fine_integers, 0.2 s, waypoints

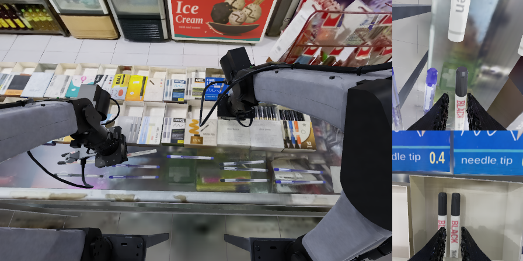R 381 -93 35, 29 5 -96, -2 -100 -6, 18. L 243 225 13, 2 -10 -100, 98 21 0, 21. Camera 57 7 558, 45 1 -89, 2 -100 0
38118,-9258,3481,-30564,400,-4467,1807,24293,22520,1318,19297,23775,-923,2130

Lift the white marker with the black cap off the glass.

38594,-9119,5735,-30248,415,-5287,1840,24193,22460,1031,19470,23808,-1105,164
